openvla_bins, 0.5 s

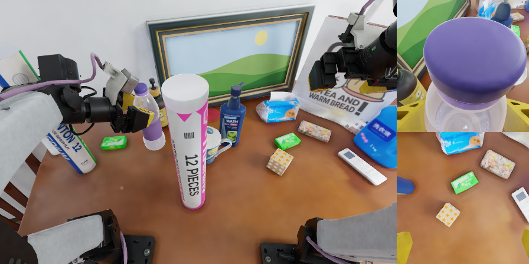R 309 -96 411, 5 29 96, 100 4 -6, 94. L -142 -60 495, 73 -10 68, 60 58 -55, 62. Camera 540, -2 -68 -73

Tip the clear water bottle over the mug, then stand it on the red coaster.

128 128 128 128 128 128 255 164 99 135 171 139 181 55
